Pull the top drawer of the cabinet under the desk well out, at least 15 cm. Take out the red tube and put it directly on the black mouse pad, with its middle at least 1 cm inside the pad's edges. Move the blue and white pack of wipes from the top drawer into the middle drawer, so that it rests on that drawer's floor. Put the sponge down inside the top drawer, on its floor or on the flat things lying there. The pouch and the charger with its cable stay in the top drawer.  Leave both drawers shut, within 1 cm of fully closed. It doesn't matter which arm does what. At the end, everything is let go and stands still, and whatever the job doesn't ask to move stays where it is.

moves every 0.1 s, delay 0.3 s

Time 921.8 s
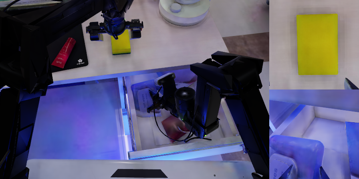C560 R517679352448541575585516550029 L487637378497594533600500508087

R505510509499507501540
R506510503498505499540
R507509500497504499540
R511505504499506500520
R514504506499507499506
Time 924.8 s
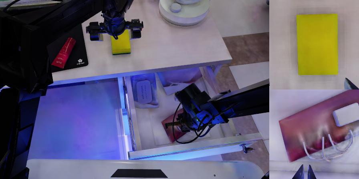C560 R544675309495599515599503514005 L487637378497594533600500508087

R505514474491500499500
R504505473495500500500
R503500473
R504499469496500499500
R504500471493500499500
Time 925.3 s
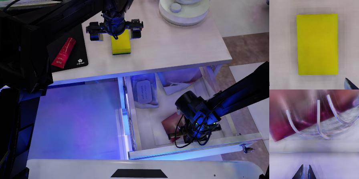C560 R547682300499600500599501511004 L487637378497594533600500508087

R505501479493500499500
R503500488495500499500
R501502496496499499500
R499503500495499499500
R498504503496500499500
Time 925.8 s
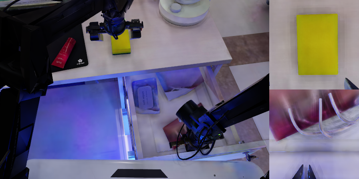C560 R548682294499600498599501511004 L487637378497594533600500508087

R499503503497500499500
R500503501496499499500
R500503501496499499500
R500503501496499499500
R500503501497499499500
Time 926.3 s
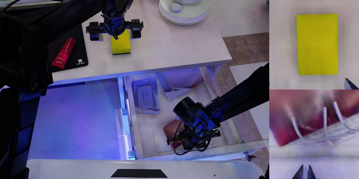C560 R546683296499600495599502511004 L487637378497594533600500508087

R501501499
R502500496
R502500495
R502500495
R502500495
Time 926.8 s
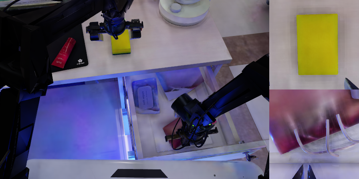C560 R545684299499600494599501511004 L487637378497594533600500508087

R502500495
R501500496
R501500498
hold
hold
hold
